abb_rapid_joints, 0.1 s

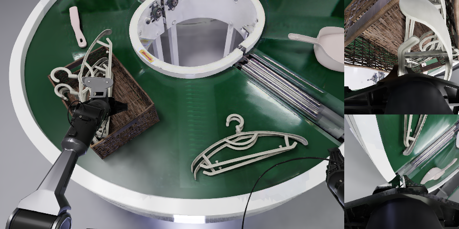R joints -14 45 -39 0 50 61, 203 -365 189, 62 -19 -76, 78 27 57, 6. L joints -7 93 -74 19 41 -19, 426 275 189, 69 18 -70, -8 98 18, 10. Camera 3 10 879, 48 7 -87, 1 -100 -7
T_ROB_R: MoveAbsJ [-14.4,44.9,-39.0,-0.4,50.5,60.9], vmax, fine, tool0;
T_ROB_R: g_MoveTo 5.6;
T_ROB_L: MoveAbsJ [-7.5,92.6,-73.5,18.7,41.3,-19.1], vmax, fine, tool0;
T_ROB_L: g_MoveTo 10.2;

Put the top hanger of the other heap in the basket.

T_ROB_L: MoveAbsJ [-5.5,93.2,-72.4,25.8,37.8,-22.5], vmax, fine, tool0;
T_ROB_L: g_MoveTo 0.0;
